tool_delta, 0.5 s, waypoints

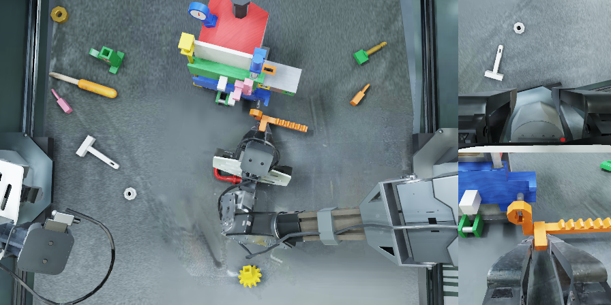R 60 685 104, 25 38 89, 97 -1 -26, 12. L -296 498 -48, 1 100 0, -28 0 -96, 37. Camera 719, -1 100 8, 100 1 0

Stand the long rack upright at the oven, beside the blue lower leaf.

R502500504500500500488 L500500500500500500501
